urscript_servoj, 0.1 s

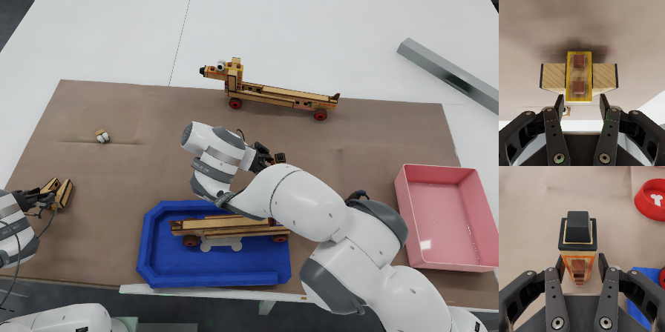R joints 54 42 -12 -76 -30 86 132, 527 -75 80, 13 -75 -65, -98 -18 0, 49. L joints 12 -16 19 -158 -85 158 -63, 397 647 67, 69 -5 -73, 7 100 0, 52. Camera 0 -1 975, 51 1 -86, 6 -100 2
servoj([0.9460, 0.7318, -0.2052, -1.3307, -0.5186, 1.5021, 2.2969]) # right
rq_move(112) # right
servoj([0.2158, -0.2842, 0.3393, -2.7601, -1.4903, 2.7651, -1.0909]) # left
rq_move(104) # left

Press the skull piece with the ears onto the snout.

servoj([0.9444, 0.7443, -0.2046, -1.3252, -0.5315, 1.5017, 2.2949]) # right
rq_move(110) # right
servoj([0.2157, -0.2937, 0.3358, -2.7671, -1.4867, 2.7693, -1.1014]) # left
rq_move(103) # left
